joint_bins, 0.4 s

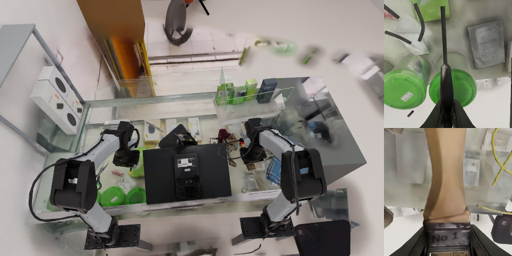R joints 5 97 58 -52 0 -2, 275 -284 26, -1 0 -100, 13 -99 0, 36. L joints -10 99 63 -55 1 -4, 286 256 35, -2 -1 -100, -11 -99 1, 8. Camera -103 -3 937, 53 -3 -85, -6 -100 0

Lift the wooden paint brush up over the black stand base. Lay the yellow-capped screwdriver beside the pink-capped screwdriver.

129 118 152 96 128 128 0 137 138 151 120 127 180 0
